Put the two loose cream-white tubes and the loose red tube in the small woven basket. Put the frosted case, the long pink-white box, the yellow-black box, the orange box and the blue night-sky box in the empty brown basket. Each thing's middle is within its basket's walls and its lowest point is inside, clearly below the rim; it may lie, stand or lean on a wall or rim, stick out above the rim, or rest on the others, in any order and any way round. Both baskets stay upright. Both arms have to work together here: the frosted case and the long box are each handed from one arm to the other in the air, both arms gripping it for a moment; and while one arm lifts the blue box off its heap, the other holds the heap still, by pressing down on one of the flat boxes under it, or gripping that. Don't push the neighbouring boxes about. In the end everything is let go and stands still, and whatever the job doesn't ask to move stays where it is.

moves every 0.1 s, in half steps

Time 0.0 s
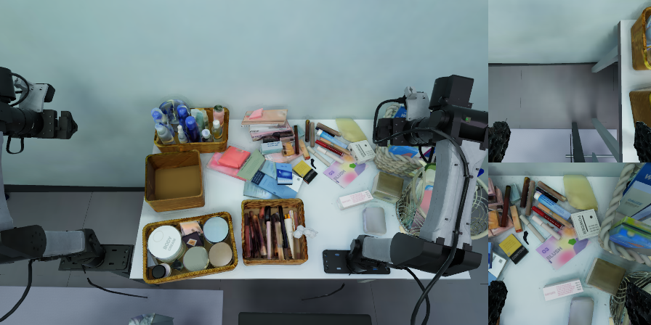C562 R601665362499588548600501502094 L381664363502588548600498499094

R480526511493482495460
R460552522487464490460
R438596538476446485460
R428624554469436480466
R427640562467430477476
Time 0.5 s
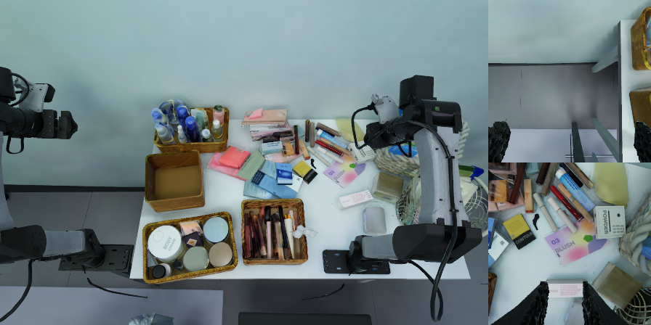C562 R590681366491594532596499529025 L381664363502588548600498499094

R430642565469428476492
R428630575475428476500
R427620582479428478500
R435612574484440482500
R443602567491452485500
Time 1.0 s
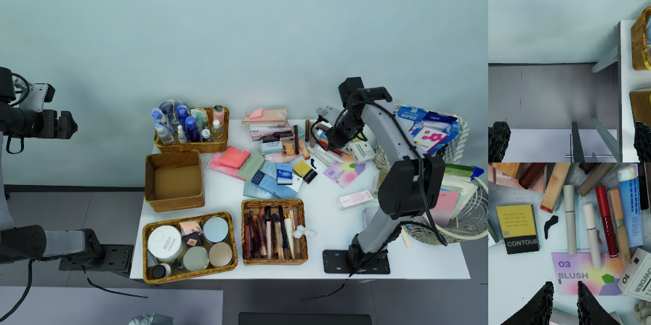C562 R576707378493599508577500564022 L381664363502588548600498499094

R460594542493468491500
R469596521494480493500
R483566508495494496500
R493542497495502496500
R506514501497506497500
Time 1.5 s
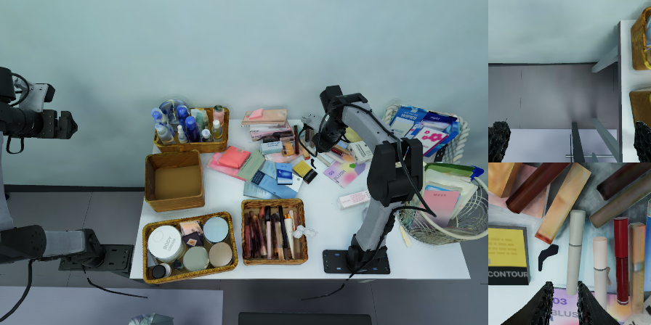C562 R570723383496600504569500573022 L381664363502588548600498499094

R515508500497508497500
R515508496495508496500
R512508492495506498500
R512508492495506498500
R511508490493506497500
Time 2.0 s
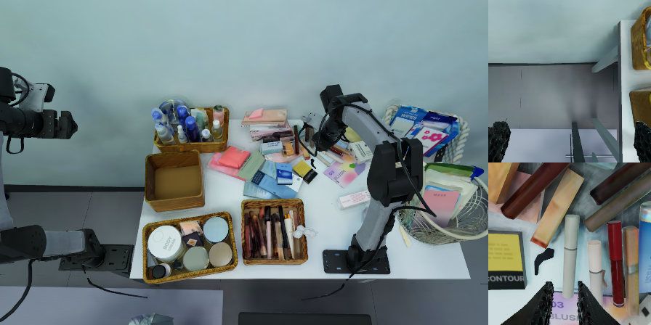C562 R570723384496600506569499572022 L381664363502588548600498499094

R511508490493506497500
R511508490493504497500
R511508490493504497500
R511508490493504497500
R511508490493504497500
R511508490493504497500
R511508490493504497500
R509508489493504497500
R507506490495504498500
R505504489495502498500
R503502488
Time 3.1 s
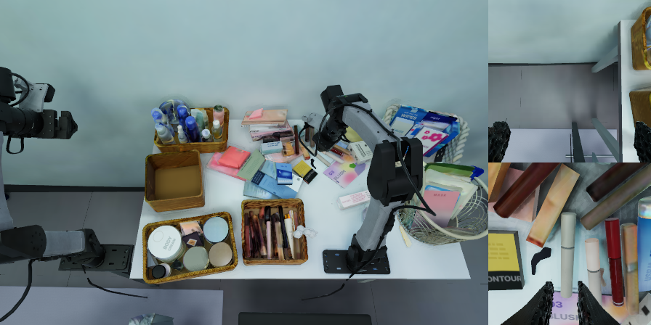C562 R571724385496600506570499571022 L381664363502588548600498499094

R503502488
R503502488
R503502488
R503502488
R502502490
R501502492
R502502495
R502502496
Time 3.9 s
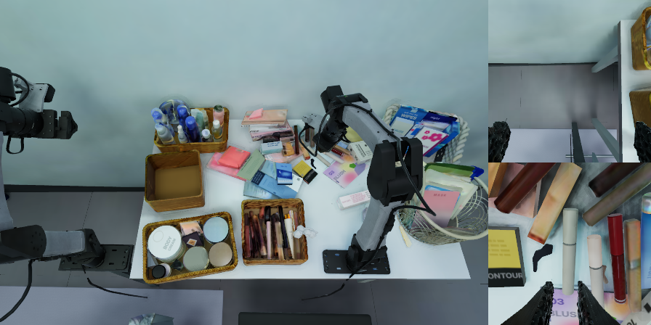C562 R571724384497600504571499571022 L381664363502588548600498499094

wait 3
R504528495
R507554494498502499500
R495568496499502508500
R481564509503502514500
R475548522509502515500
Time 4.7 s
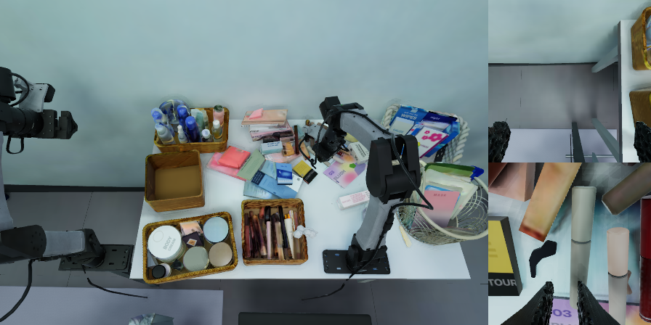C562 R573734379498600497571503570022 L381664363502588548600498499094

R475534526511500514500
R489530526513500506500
R498540525512500498500
R498538525511500500500
R498538525511500500500
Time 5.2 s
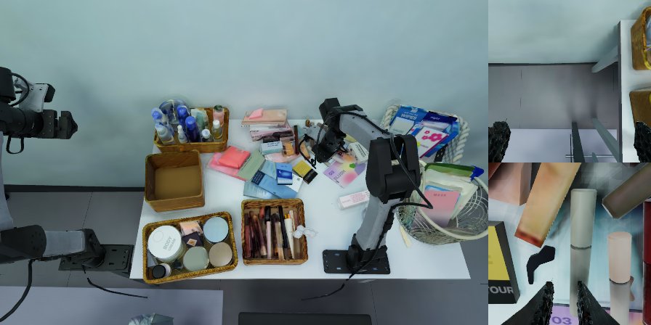C562 R573735379498600498572503569021 L381664363502588548600498499094

R494538524510500502494
R494538524510500502494
R493538521508498501489
R492536518507498503491
R488536517507498505493
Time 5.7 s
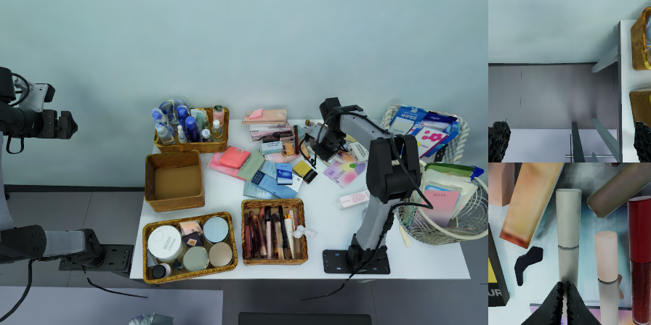C562 R575735381501600501572499569006 L381664363502588548600498499094

R485536513504498506495
R484536511503498508500
R483538510503498508500
R483538510501498507500
R483538510501498507500
R483494510505498509500
R482450512508498508500
R483422510508498508500
R483394510508498508500
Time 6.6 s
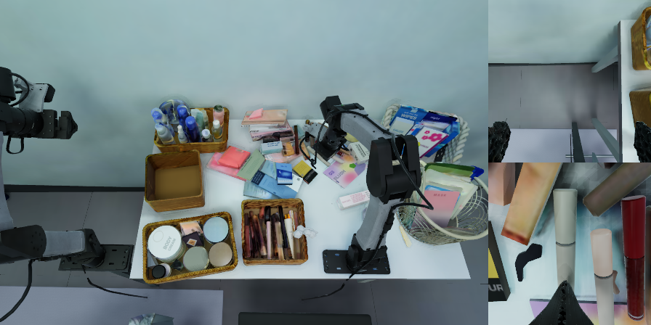C562 R575734381501600501572499569000 L381664363502588548600498499094

R483380508509498508500
R485378500508498508500
R487408494508498508500
R488438493506498507500
R487484494502498505500
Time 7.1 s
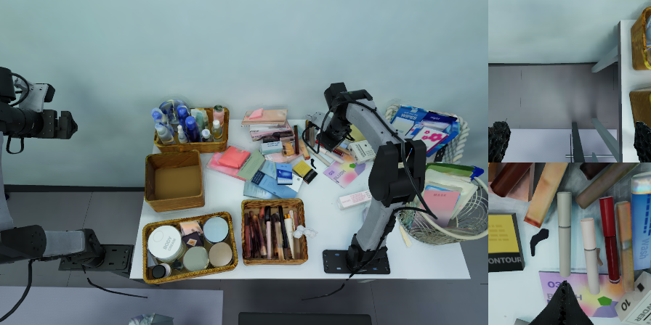C562 R574720382501600502572498569000 L381664363502588548600498499094

R487512505501498507500
R485510509504498506500
R485510509504498506500
R484504513506498507500
R485502513506498507500
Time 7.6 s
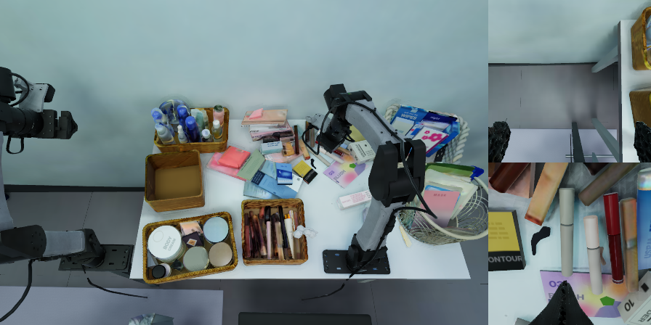C562 R575721381501600501572499569000 L381664363502588548600498499094

R485502513506498507500
R484502513506498507500
R484502513506498507500
R484502511506498507500
R484502511506498507500
R484500511506498507500
R484500513506498507500
R484500513506498507500
R485498513506498507500
R476510511505498513526
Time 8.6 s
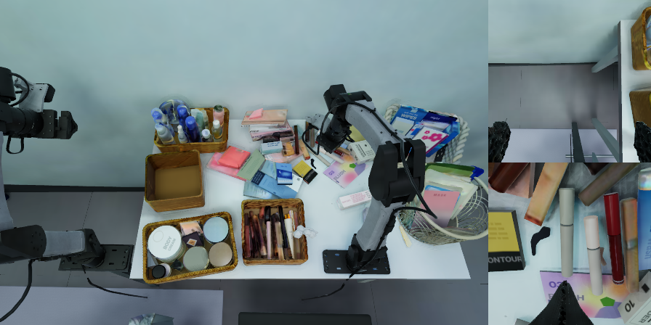C562 R575721381501600501572499569004 L381664363502588548600498499094

R467520510502498520526
R468518508503498519517
R473512512504498517500
R489502515508498506500
R501500518510498498500
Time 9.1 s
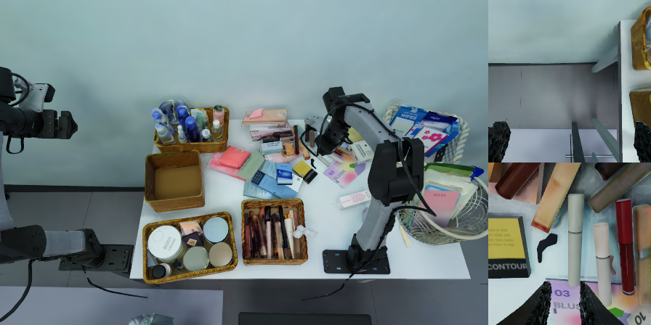C562 R573724381497600500572503569025 L381664363502588548600498499094

R502500516508498497500
R500498515509498500500
R497498516508498501500
R497498516508498501500
R497498516508498501500
R497498516508498501500
R495498515508498501500
R498498514508498501500
R496498514508498501500
R496498514506498501500
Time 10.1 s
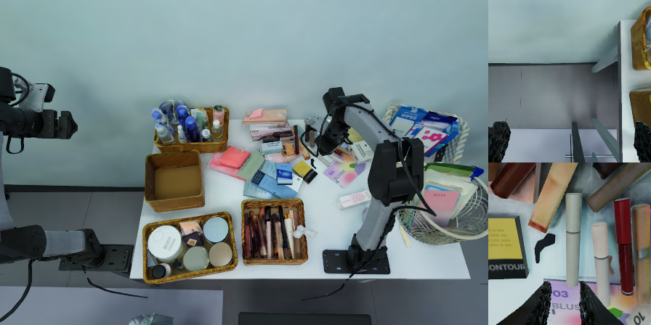C562 R573724381498600500572502569025 L381664363502588548600498499094

R496496514508498501500
R496496514508498501500
R495496515508498501500
R497518512506498501500
R498540510504498502500
R496558514506498501500
R494564524510498502500
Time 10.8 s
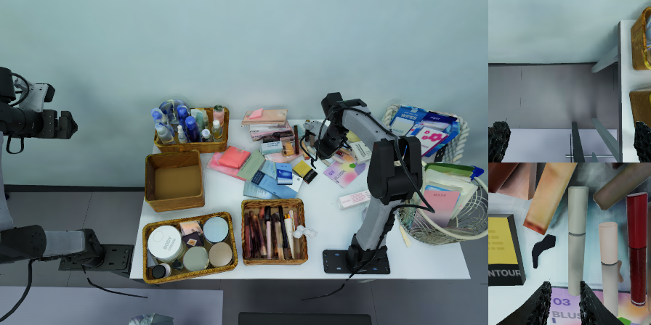C562 R574731379498600498572503569025 L381664363502588548600498499094

R492542529512498503500
R490520533514498504500
R491502531514498504500
R491498525512498503500
R494498519510498502500
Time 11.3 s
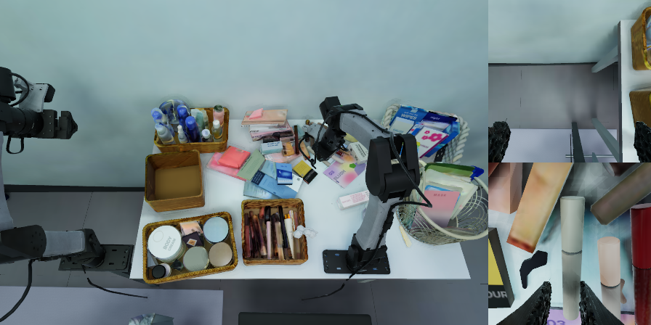C562 R573735381498600500572502569025 L381664363502588548600498499094

R493498516508498501500
R494498515508498501500
R494498515508498501500
R494498515508498501500
R494498515508498501500
R494498513506498501500
R494498513506498501500
R494498513505498502500
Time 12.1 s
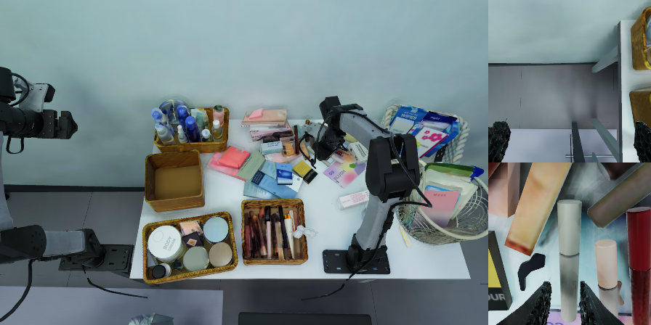C562 R573735382498600501572501569025 L381664363502588548600498499094

R495498511505498502500
R493498510505498502500
R493498510
R494498508
R494498508
R494498508
R494498508
R494498508
R494498508
R494496508
R495496507
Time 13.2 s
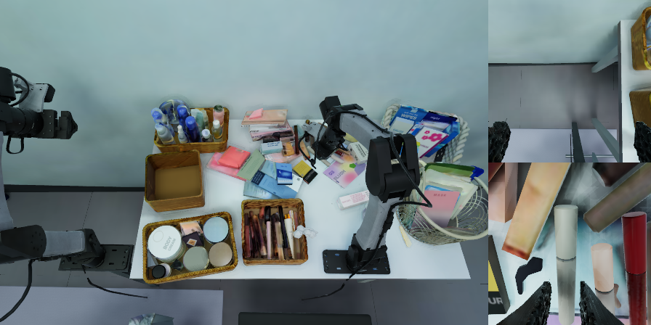C562 R573735383498600502572500569025 L381664363502588548600498499094

R497498503
R497496503
R497498503
R497498501
R497496501
R497498501
R497498501
R497496501
R497498501
R497496501
R497508501
R497520501
R490528498500496500500
R479532498500494500500
R480524500500494500500
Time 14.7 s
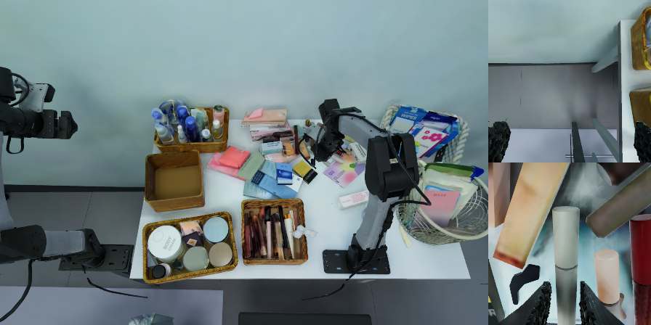C562 R573738382498600503572499569025 L381664363502588548600498499094

R484514502502494501500
R495510502502498501494
R503510503499500502494
R503510503499500502488
R501510503499500502489
